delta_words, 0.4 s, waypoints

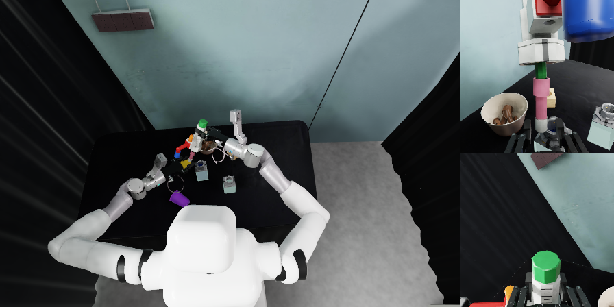R -114 939 638, -81 15 57, 56 48 67, 35. L -185 1111 576, 76 21 61, 63 0 -78, 36. Camera 1296, 1 87 49, 100 -1 0

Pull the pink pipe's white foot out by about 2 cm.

R right 0 close 35 L right 1 down 3 away 4 tipaway 0 close 36
